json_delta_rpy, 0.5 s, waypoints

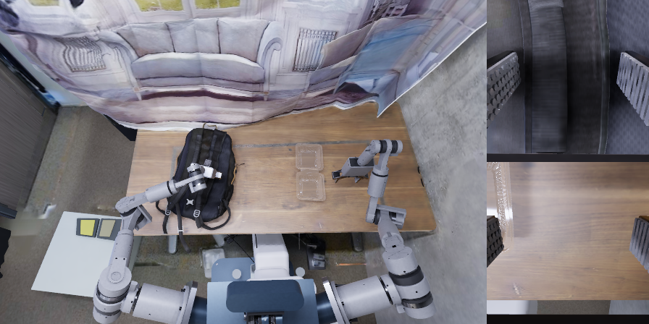R 451 -421 139, 0 0 -100, -2 -100 0, 81. L 533 197 81, 33 -7 -94, -27 -96 -3, 67. Camera 6 36 1322, 42 0 -91, -3 -100 -1

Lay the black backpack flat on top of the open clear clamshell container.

{"right": {"position": {"x": 2.0, "y": -0.1, "z": 2.0}, "rotation": {"roll": 0.0, "pitch": -0.1, "yaw": 0.0}}, "left": {"position": {"x": 0.0, "y": 0.0, "z": -6.0}, "rotation": {"roll": 0.2, "pitch": 0.3, "yaw": 0.0}, "grip": 0.87}}
